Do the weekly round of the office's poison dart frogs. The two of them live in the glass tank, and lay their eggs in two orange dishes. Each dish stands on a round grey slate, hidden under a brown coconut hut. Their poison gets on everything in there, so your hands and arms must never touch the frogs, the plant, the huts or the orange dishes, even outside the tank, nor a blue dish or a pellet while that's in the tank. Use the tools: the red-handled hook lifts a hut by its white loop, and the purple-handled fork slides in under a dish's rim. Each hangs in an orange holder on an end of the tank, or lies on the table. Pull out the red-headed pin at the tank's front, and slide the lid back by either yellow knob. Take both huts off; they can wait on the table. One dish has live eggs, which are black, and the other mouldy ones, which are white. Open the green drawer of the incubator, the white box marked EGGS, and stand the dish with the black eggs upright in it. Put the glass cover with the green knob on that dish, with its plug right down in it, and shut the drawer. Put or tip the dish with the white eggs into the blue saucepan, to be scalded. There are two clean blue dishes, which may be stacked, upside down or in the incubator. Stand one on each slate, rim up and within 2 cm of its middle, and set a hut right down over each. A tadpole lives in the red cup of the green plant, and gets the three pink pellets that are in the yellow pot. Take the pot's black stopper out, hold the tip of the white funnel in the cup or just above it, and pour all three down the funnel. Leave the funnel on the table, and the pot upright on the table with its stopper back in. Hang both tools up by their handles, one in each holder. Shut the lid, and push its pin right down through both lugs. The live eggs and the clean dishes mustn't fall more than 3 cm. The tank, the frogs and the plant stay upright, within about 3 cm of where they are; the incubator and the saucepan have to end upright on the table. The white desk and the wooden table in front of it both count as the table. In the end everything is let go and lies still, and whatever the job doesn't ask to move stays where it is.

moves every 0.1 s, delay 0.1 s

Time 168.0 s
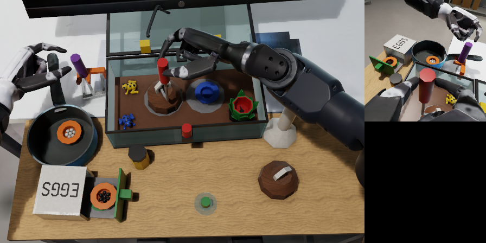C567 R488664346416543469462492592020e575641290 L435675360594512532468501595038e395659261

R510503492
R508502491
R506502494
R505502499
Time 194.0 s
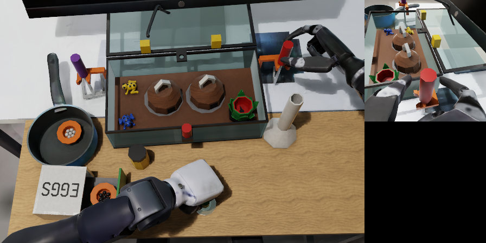C567 R551681366412544518517493598038e600651274 L507716294511598486582500558018e427686262

hold
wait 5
R502490500 L499491500
R504481501 L499482501
R506476501 L499478502
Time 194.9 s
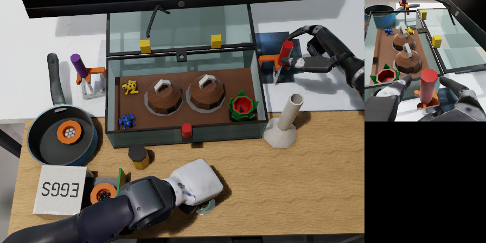C567 R551680366412545518517494598038e601651274 L507715294510598485582501558018e427686263

R507476501 L500477503
R504485500 L500486502e503498503
R502492500 L500494502e502501500
R501497500
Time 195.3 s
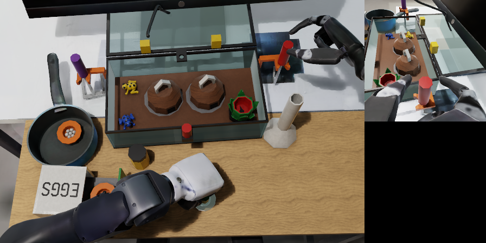C567 R553673366412545518517493598038e603647274 L507708295510598486581500558018e428684265

hold
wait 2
L496487499500499500490
L493474500500498500490
L486459503501496500490
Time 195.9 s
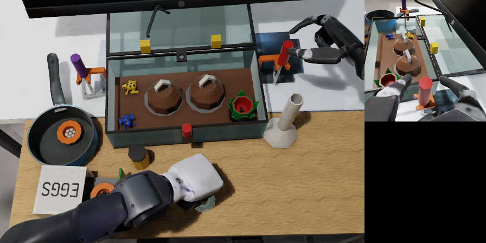C567 R553673366412544518517493598038e603647274 L506706293510598485581501559018e427683266

L479450505502495500490
L471462506502493499490
L465477507502491499490
L463489504500491501490
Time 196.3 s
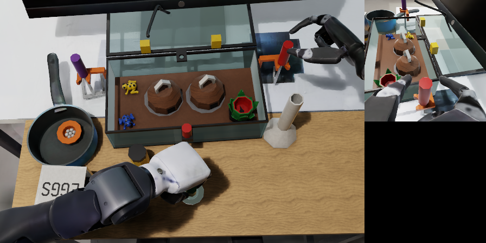C567 R553673366412544518517493598038e603647274 L499690294512598487577499564018e423677270

L461495502500491501490e465488489
L460498503500491500490e463489484
L459501504500490501490
L459501503500490501490
